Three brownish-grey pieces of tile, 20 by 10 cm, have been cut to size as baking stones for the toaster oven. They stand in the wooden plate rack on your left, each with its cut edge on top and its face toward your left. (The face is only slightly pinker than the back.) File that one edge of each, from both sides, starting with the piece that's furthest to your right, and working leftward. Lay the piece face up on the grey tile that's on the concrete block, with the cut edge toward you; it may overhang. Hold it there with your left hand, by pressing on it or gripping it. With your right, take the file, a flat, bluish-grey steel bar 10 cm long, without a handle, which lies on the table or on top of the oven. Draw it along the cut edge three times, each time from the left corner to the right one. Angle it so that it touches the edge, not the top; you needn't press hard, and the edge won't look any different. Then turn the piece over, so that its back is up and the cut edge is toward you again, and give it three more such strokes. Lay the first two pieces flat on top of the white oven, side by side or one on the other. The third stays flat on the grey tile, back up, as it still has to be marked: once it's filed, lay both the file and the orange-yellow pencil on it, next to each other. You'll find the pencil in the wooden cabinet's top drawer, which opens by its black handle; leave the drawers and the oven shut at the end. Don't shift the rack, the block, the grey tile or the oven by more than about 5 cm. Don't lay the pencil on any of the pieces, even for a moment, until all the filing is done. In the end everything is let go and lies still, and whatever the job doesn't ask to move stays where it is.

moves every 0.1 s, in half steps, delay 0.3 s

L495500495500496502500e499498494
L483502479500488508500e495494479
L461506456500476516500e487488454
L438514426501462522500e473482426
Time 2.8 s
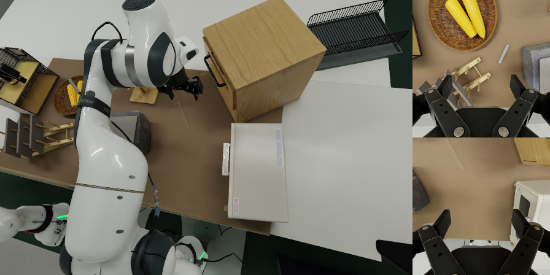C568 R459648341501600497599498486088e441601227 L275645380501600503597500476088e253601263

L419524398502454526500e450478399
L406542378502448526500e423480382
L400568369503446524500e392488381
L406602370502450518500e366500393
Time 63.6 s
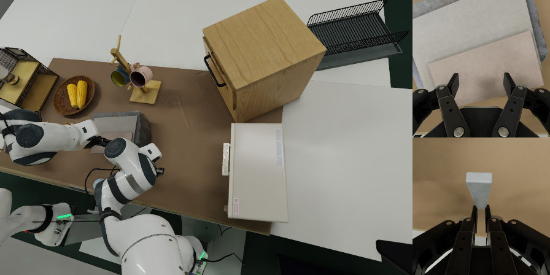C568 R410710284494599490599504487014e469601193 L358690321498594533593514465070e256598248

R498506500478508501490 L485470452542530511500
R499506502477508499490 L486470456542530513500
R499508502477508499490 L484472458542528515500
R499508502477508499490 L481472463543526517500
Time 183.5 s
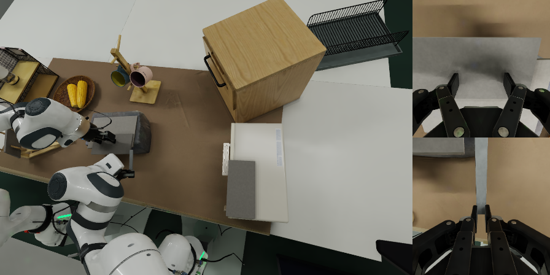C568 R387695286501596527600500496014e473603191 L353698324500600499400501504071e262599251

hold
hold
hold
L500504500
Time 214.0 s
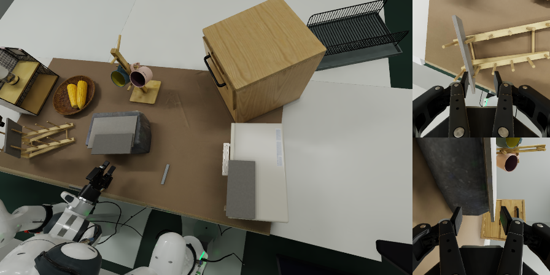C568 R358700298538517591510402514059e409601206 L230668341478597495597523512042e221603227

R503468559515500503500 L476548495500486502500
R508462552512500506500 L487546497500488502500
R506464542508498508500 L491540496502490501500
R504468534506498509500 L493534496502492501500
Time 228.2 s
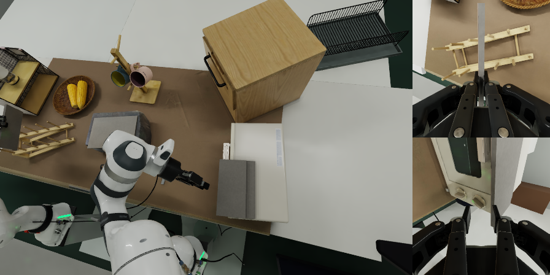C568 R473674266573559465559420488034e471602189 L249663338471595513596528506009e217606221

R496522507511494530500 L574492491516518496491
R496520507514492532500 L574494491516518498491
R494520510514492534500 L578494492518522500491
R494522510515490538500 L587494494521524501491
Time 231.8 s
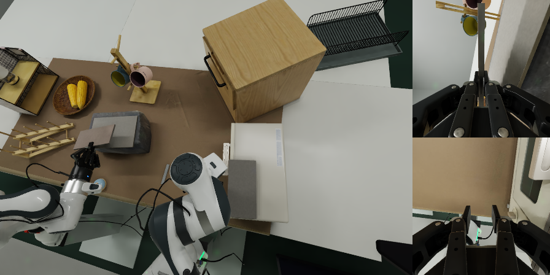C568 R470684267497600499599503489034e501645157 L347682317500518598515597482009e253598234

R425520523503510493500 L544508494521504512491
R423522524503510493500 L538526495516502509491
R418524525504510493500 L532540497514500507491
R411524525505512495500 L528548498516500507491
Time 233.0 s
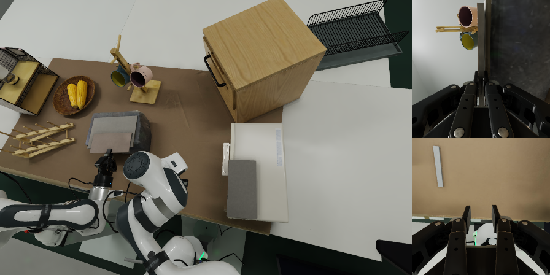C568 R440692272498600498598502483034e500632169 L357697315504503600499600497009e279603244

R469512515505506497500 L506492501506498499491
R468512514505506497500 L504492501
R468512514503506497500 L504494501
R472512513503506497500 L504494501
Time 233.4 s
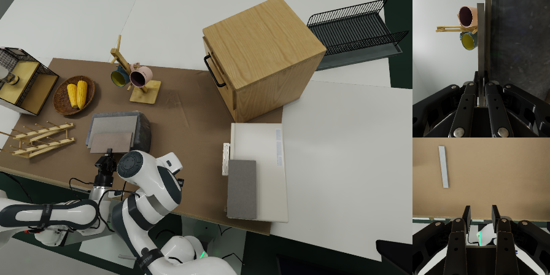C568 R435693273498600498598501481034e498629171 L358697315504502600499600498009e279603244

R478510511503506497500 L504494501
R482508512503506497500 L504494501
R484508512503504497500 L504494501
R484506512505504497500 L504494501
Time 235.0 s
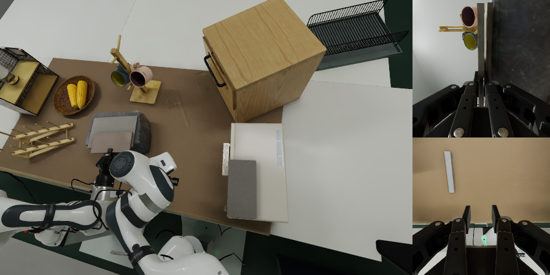C568 R431695275501600500597499478034e495624173 L358697315503500600500600500009e281604245

hold
R476518502
R454540505500500502500
R444552507
R434564509498504499500
R429570514497506497500
R434568517497508495500
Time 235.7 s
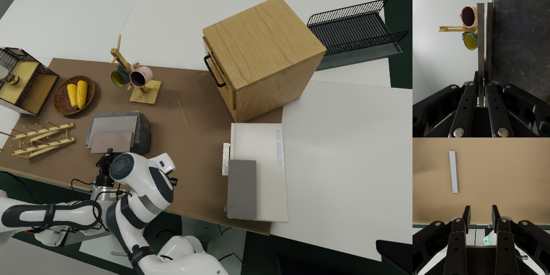C568 R428697275499600502598502479034e495623174 L358697315503500600500600500009e281604245

R443574519496508493500
R451580520496508493500
R459580520496506493500
R477578518498506492500
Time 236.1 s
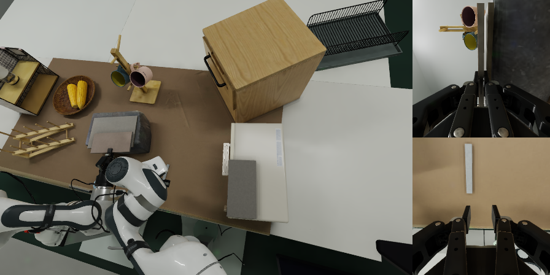C568 R418706275497600501598503478034e492618180 L358697315503500600500600500009e281604245

R491570516500504492500
R499560515500504492500
R503550514501504494500
R503542512501502494500
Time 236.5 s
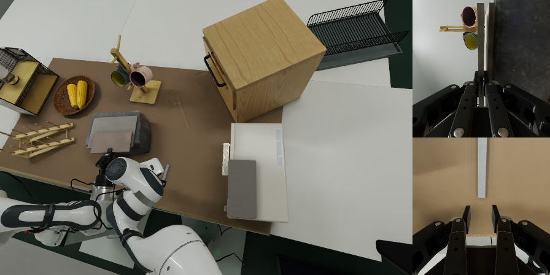C568 R411716276497600500597503476034e486612189 L358697315503500600500600500009e281604245

R503534512503502495500
R500530510
R500526508
R500526508
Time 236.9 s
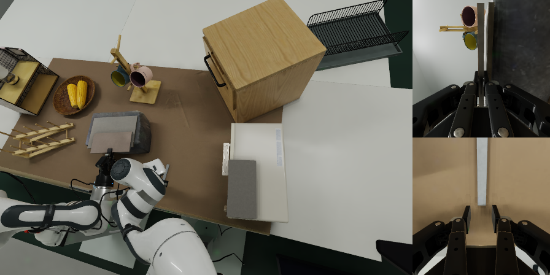C568 R411723277498600499597502476034e482609193 L358697315503500600500600500009e281604245

R500528508
R502524508
R502520508501502494500
R502514508501502494500
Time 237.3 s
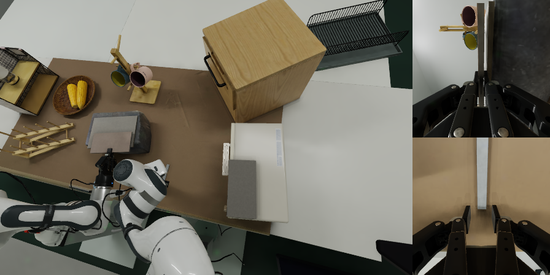C568 R411726277497600500597502476034e481607194 L358697315503500600500600500009e281604245

R500510508e501500522
R500508510e503502522
R500506510
R500504510
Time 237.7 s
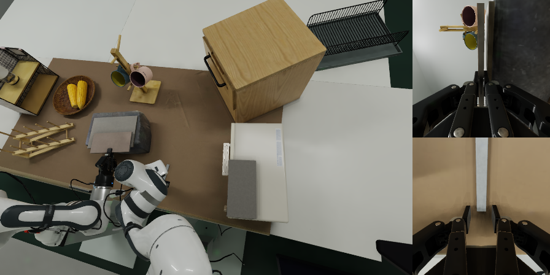C568 R411727276498600499597502476034e480607196 L358697315503500600500600500009e281604245

R500500510
R504498507
R503498505
R504500501
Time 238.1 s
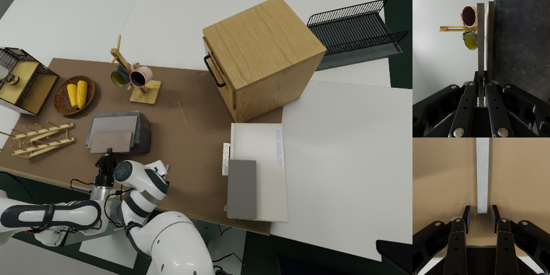C568 R411729277499600500597501475034e480607198 L358697315503500600500600500009e281604245

R504500499
R503500497
hold
hold
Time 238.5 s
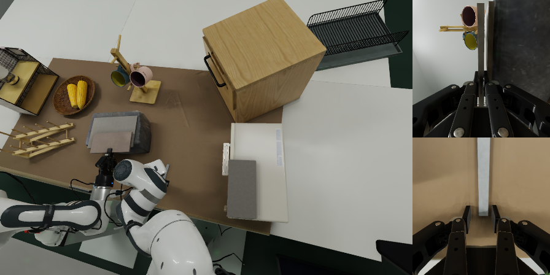C568 R411728278500600500597500475034e480607198 L358697315503500600500600500009e281604245

hold
hold
hold
hold
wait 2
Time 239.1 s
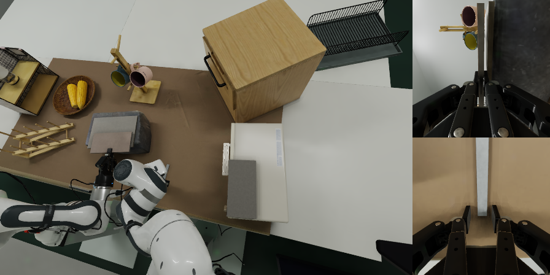C568 R411729278500600500597500475034e480607198 L358697315503500600500600500009e281604245

R498498500500500502466 L500502502500502500540
R498498500500500502466 L500500502500500500540
R498498499500500502467 L500500502500500500540
R500498498500500500483 L500500502500500500540
R500498498500500500487 L498502500500500500538
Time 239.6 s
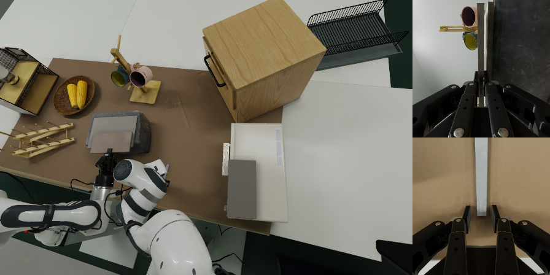C568 R411728278500600500597500475026e480607198 L358697315503500600500600500014e281604245

R500498498500500500487 L498506500500500500526
R500486498500500500487 L498504472495500497513
R500472498 L499502441492500494500
R498466499e529520483 L497502427490500492500
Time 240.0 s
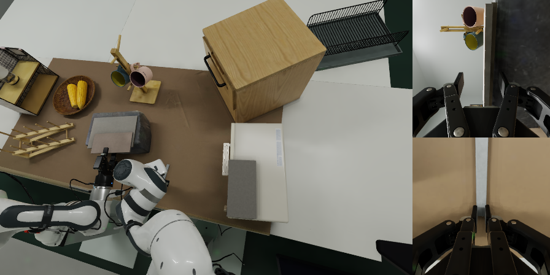C568 R411728278500600500597500475014e480607198 L358696315503500600500600500063e280604244

R498454500e534524478 L494492438479498482500
R498446499 L491484461471496472500
R496440499 L486476485463492463500
R496438499 L483470498459490458500
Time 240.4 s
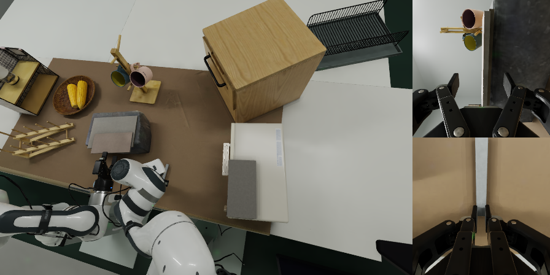C568 R411726278501600500597499475014e482608197 L359696308504502600501600498070e279603242

R497438497 L482470504459488456500
R499438496 L481474506457486457500
R499438496 L481480506458482459500
R499438494 L483484506458480459500
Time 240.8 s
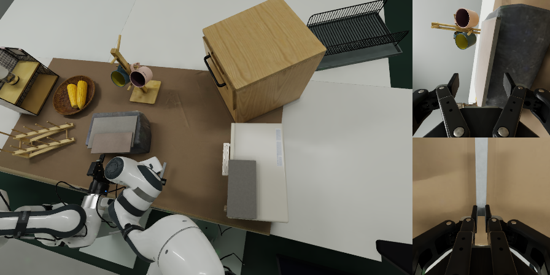C568 R411718278502600501597498476014e487611195 L360693305504518598515597481070e269600239

R499438496 L485490508458478460500
R499438496 L490492509458476462500
R500440500 L493494512456474463500
R501440504499498504490 L497494515457474465500
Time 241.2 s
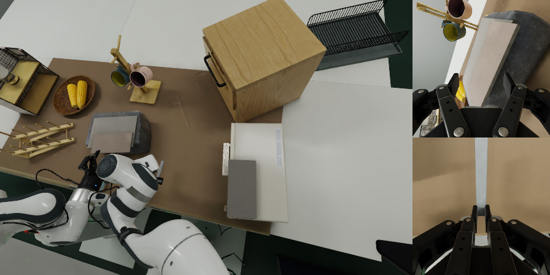C568 R411709278502600501597499475014e490614192 L359688306504537593535587464070e257598236

R503444512497496503490 L500494518457472467500
R503446520497492503490 L501496520458472469500
R503454530497490503490 L503498520456470471500
R500458537497488503490 L503500520456470471500
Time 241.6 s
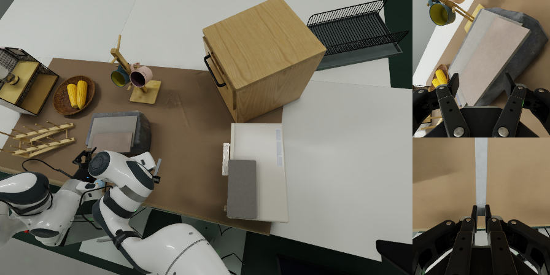C568 R411701279501600501597499474014e491615191 L357686308502555584553570453070e250597235

R500468543496486501490 L503502522457470473500
R499476549496486501490 L503504524457468473500
R501484555494486499490 L504506526457468475500
R501488559494486499490 L506508527457466475500
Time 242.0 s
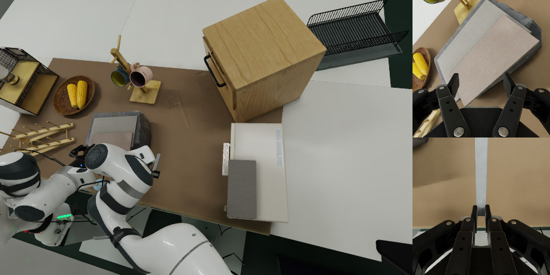C568 R413694283500600502597500477014e491616191 L356685311501570571569551449070e247597236

R502490561496486499490 L506508527458466479500
R502488563495484497490e450462540 L506510527459464481500
R500488564498484499490e449462538 L511514528459462483500
R497488566498484499490 L511518530458462487500
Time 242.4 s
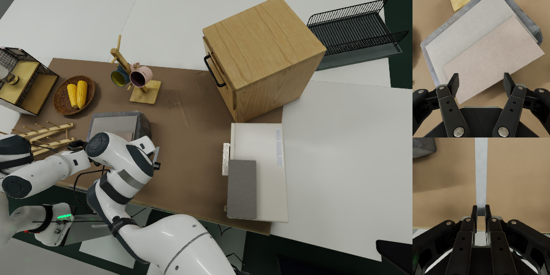C568 R414691290499600502598501482014e490614195 L355685315502583555582530452070e246597238

R483490561501484498490 L511520530457460490500
R470494558506482499490 L509520531455458494500
R454500539510484500490 L509518529456458498500
R446506523515486501490 L511516528455458500500
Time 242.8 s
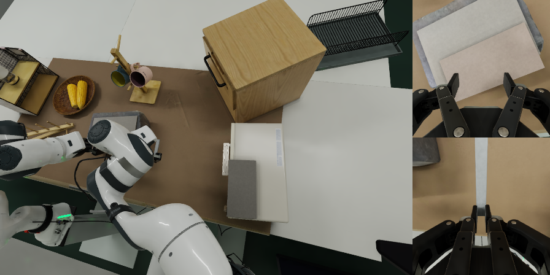C568 R415689297500600502599500489014e486611200 L354684318504592539592512462070e247597240

R444512507515490501490 L511518528455458502500
R445516494516492500490 L513520528453458503500
R447520484516496500490 L514540524462466505500
R448522479516498500490 L514556517470474505500
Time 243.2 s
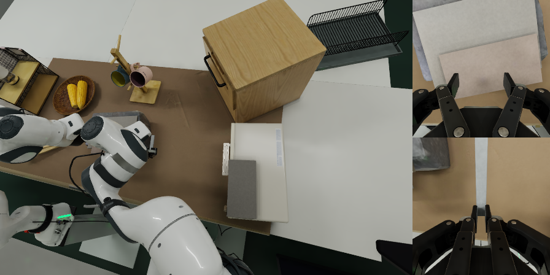C568 R410688301500600505600500495014e483609203 L352685323503598520598501480070e252597244

R449522475516500500490 L516564507479484507500
R451520474517500502490 L516562498485490506500
R453520474517500502490 L516548496489494505500
R455520474517500502490 L516536498492494502500
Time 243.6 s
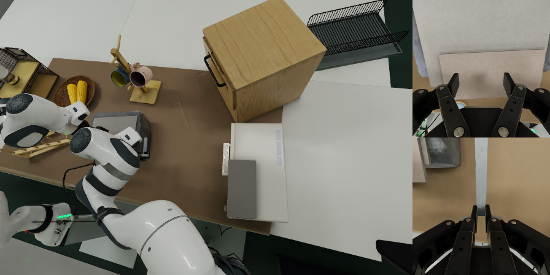C568 R403690298501599511600499497014e482608203 L352689327502600506600498494070e259598249

R457518473517500504490 L516530500494494501500
R462516476515498505490 L516528500494494499500
R469516481513498505490 L516528500494494499500
R479512488511500504490 L514526499494494499500
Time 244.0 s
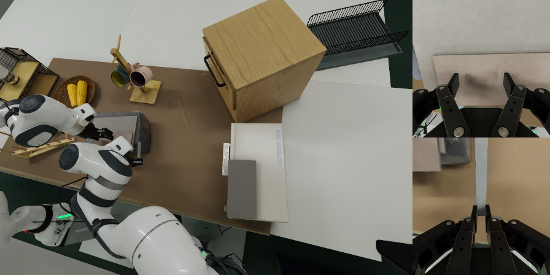C568 R396692294502599517600498497014e481608202 L352695326500600503600500496070e262599251

R484510491509500504490 L512526499494496501500
R484510491509500504490 L512526499494496501500
R482510492509500504490 L512526499494496499500
R481512490509498504490 L512526499494496499500
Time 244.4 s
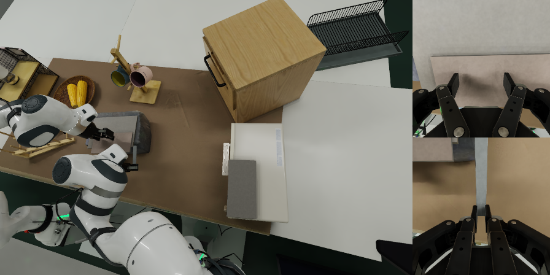C568 R392693291502598522600498498014e481607201 L352696326500600503600500496070e262599251

R481512490509498504490 L512526499494496499500
R484510491507498504490 L512526497494496499500
R487510495505500505490 L512526497494496499500
R492508500505500505490 L510524498494496499500
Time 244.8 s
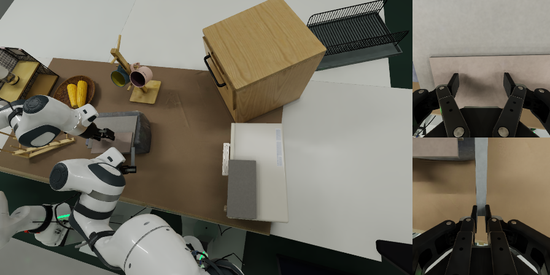C568 R389694289502597524600498498014e480607201 L353697327500600503600500496070e263599251

R494508501505500505490 L510522498494494499500
R494506501505500505490 L510522498494494499500
R496506501 L510522498494496499500
R498506500 L508520500
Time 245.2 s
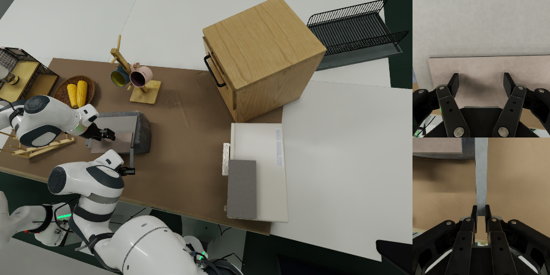C568 R388694289502597525600498498014e480607200 L353697327500600502600500496070e263599251

R498504500 L506514501
L506510501
L506510501
L506510501
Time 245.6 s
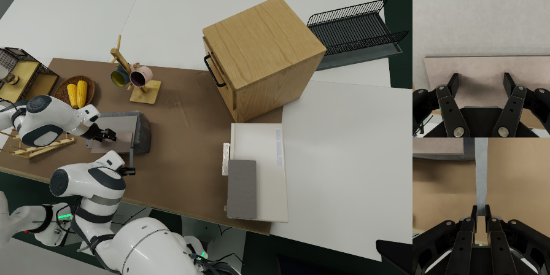C568 R388695289501596527600500498014e480607199 L353698326500600501600500497071e264600252

L506510501
L506510501
L506510501
L506510501
L506510501
L506510501
L506510501
R470502503 L506510501
R441504503 L506510501
R421506504 L506510501
R403506506 L506510501
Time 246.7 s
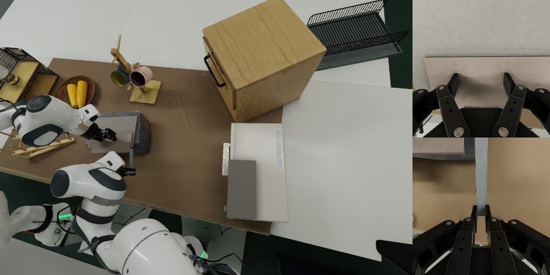C568 R387695289500596527600501498014e480607199 L353698326501600500600499498071e264600252

R395506508 L506510501
R389504509499502494490 L506510501
R414504512 L506510501
R414506512503502495490 L506510501
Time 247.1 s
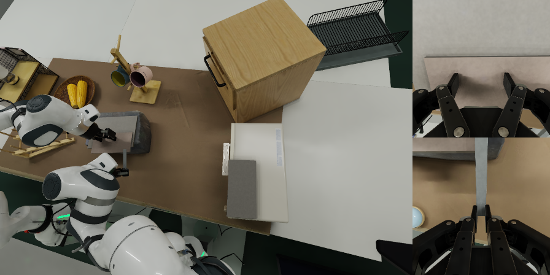C568 R378695288498596528600502499014e474604203 L353698326501600500600499498071e264600252

R410508511507502496490 L506510501
R401510509512502497490 L506510501
R419510506508502498490 L506510501
R418516509514504497490 L506510501
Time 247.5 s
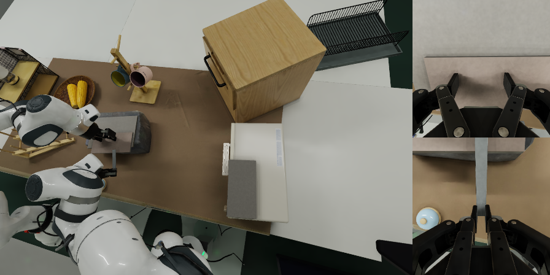C568 R365696289499595530600501499014e462599207 L353698326501600500600499498071e264600252

R413520514518504496490 L506510501
R405522516522502497490 L506510501
R417520515519502495490 L506510501
R417526521521502495490 L506510501
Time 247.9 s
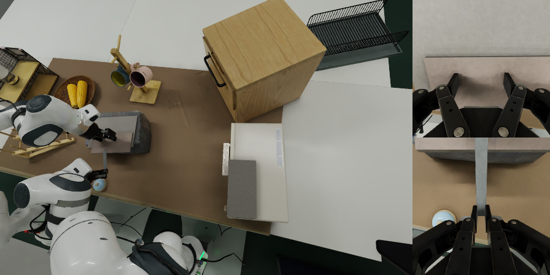C568 R354698289499593536600501499014e451597208 L353698326501600500600499498071e264600252

R414528528526502496490 L506510501
R418528529524502497490 L506510501
R432526526518502498490 L506510501
R449520526510502498490 L506510501
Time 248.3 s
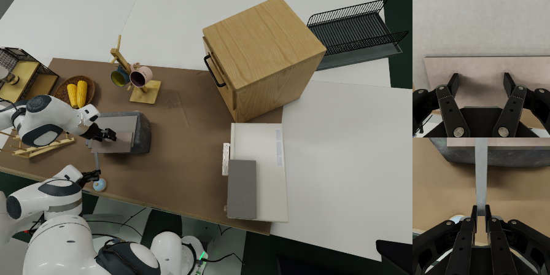C568 R342701289500589545600501498014e438596208 L353698326501600500600499498071e264600252

R467512524506502499490 L506510501
R481504523 L506510501
R504502518500500500490 L506510501
R524502515498500500490 L506510501
